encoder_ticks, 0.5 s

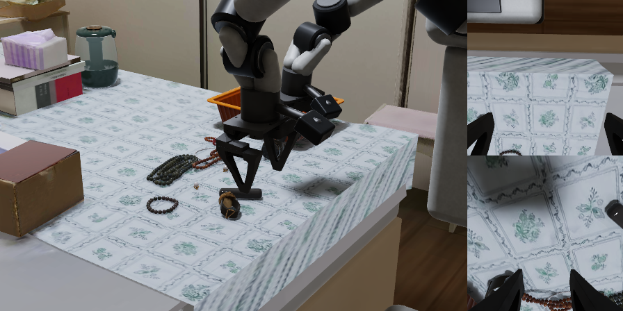R joints -64 44 -84 -114 -37 -3 -66, 359 -44 107, 10 -1 -99, 30 95 2, 37. L joints -36 113 -49 -147 -53 -48 -39, 213 271 176, -2 -1 -100, -4 100 -1, 89. Camera -327 1080 616, 54 -74 -39, -81 -59 0
1315,2548,1092,754,1633,2017,1294,37,1643,3337,1492,376,1441,1503,1605,89

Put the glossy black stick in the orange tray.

1318,2422,1123,889,1542,1776,1329,37,1643,3337,1492,376,1441,1503,1605,89
